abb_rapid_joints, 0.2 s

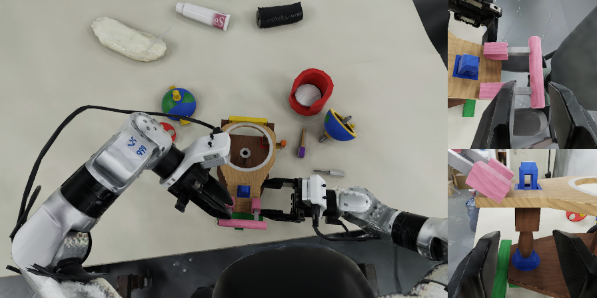R joints -48 -64 86 0 63 -46 33, 224 -33 97, 20 98 -1, 98 -20 -1, 44. L joints -89 60 -57 0 -58 57 -85, 197 31 184, -53 -67 -52, -80 19 57, 27. Camera 94 49 686, 37 -5 -93, -13 -99 0
T_ROB_R: MoveAbsJ [-47.8,-64.2,86.5,-0.4,62.7,-45.6,33.4], vmax, fine, tool0;
T_ROB_R: g_MoveTo 44.2;
T_ROB_L: MoveAbsJ [-89.0,59.9,-56.5,-0.2,-57.7,57.4,-84.5], vmax, fine, tool0;
T_ROB_L: g_MoveTo 26.8;

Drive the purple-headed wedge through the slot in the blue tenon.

T_ROB_R: MoveAbsJ [-41.4,-67.2,85.8,-1.8,58.5,-52.3,24.6], vmax, fine, tool0;
T_ROB_R: g_MoveTo 44.5;
T_ROB_L: MoveAbsJ [-84.8,65.5,-55.4,0.4,-63.5,46.0,-79.5], vmax, fine, tool0;
T_ROB_L: g_MoveTo 35.4;
